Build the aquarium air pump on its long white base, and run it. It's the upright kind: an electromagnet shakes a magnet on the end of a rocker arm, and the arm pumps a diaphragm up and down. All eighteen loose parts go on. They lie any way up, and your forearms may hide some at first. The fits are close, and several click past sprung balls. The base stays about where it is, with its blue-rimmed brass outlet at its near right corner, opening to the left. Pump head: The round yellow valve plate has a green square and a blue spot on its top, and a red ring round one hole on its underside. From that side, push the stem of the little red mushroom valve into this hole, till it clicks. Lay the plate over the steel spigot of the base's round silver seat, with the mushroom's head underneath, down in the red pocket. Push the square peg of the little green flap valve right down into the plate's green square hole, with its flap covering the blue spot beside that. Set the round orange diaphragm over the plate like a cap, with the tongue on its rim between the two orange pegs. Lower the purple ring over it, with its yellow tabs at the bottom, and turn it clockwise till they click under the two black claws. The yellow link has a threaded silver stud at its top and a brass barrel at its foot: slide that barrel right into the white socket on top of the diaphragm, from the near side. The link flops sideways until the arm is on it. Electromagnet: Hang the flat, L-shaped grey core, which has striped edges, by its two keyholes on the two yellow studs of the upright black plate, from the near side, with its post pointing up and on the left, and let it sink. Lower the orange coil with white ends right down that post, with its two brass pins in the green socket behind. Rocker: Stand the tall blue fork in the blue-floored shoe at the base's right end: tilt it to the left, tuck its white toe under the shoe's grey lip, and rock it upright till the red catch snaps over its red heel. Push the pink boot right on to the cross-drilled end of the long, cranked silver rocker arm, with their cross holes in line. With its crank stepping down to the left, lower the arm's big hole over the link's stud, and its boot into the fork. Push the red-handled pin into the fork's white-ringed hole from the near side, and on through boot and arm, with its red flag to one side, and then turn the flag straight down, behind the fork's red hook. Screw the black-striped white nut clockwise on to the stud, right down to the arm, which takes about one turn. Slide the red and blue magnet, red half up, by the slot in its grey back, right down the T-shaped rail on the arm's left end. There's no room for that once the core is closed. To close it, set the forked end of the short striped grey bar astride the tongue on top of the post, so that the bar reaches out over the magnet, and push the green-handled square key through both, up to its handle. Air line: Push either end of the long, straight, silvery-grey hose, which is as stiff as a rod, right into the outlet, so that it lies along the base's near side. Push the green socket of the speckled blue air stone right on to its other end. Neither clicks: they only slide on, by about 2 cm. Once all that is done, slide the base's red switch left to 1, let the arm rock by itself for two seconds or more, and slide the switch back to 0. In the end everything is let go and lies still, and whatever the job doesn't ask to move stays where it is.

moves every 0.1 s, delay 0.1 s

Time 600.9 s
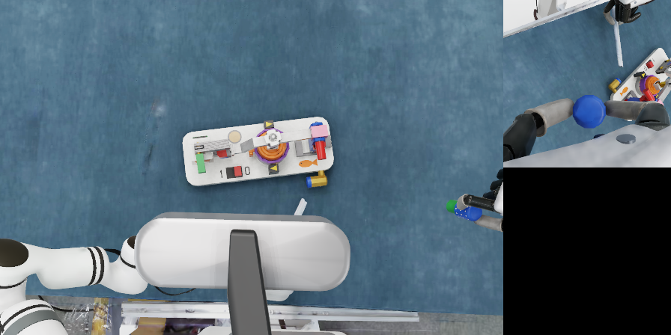C581 R586708262444581481424459550028e620684199 L510767243511596524591500460012e412683239

L474502507500488500492
L475501507499488500492
L470500508500485500492
L475501506500487500492
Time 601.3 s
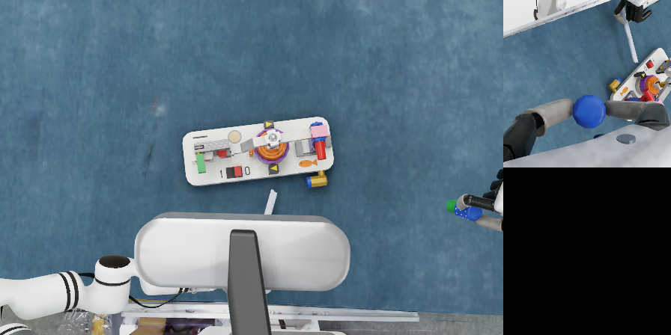C581 R586708262444581481424459550028e620684199 L499768245507596526597499477012e403684226

L475500506500487500492
L470500508500485500492
L474501506500488500492
L475499507500488500492
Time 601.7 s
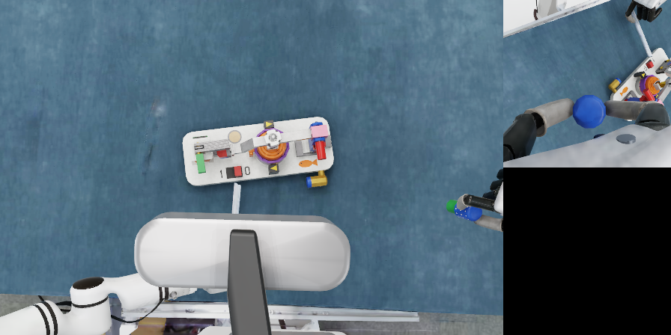C581 R586708262444581481424459550028e620684199 L488769248501597526600500496012e398683211

L470499508501485500492
L475500507501488500492
L475500506500488499492
L468500508500485499492
